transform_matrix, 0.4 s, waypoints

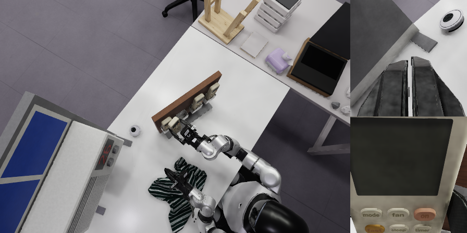R 429 -119 305, 94 -15 -29, -14 -99 5, 47. L 364 52 183, 97 -15 -21, -25 -74 -62, 0. Camera 352 8 1089, 12 -19 -97, -85 -53 0
right matrix: 0.298 -0.141 0.944 0.429 0.009 -0.988 -0.151 -0.119 0.954 0.054 -0.294 0.305; gripper: 0.047
left matrix: 0.068 -0.251 0.966 0.364 -0.651 -0.745 -0.148 0.052 0.756 -0.618 -0.214 0.183; gripper: 0.000

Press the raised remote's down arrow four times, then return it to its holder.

right matrix: 0.429 -0.012 0.903 0.440 0.082 -0.995 -0.052 -0.066 0.899 0.096 -0.426 0.282; gripper: 0.001
left matrix: 0.061 -0.239 0.969 0.366 -0.668 -0.731 -0.138 0.048 0.742 -0.639 -0.205 0.184
